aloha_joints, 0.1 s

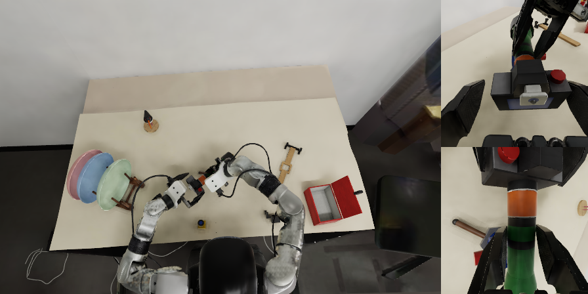R joints -84 -34 74 26 13 -8 50, 349 39 110, 15 60 -79, 66 53 53, 30. L joints -14 47 -5 -20 -32 28 -35, 311 95 115, 59 -73 -34, -79 -62 -6, 83. Camera 29 24 1023, 43 -3 -90, -3 -100 1
[-0.251, 0.819, -0.094, -0.345, -0.565, 0.484, -0.610, 0.99, -1.462, -0.601, 1.286, 0.461, 0.222, -0.146, 0.875, 0.35]

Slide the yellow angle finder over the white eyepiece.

[-0.207, 0.853, -0.052, -0.367, -0.590, 0.484, -0.637, 1.00, -1.462, -0.601, 1.286, 0.461, 0.222, -0.146, 0.875, 0.00]
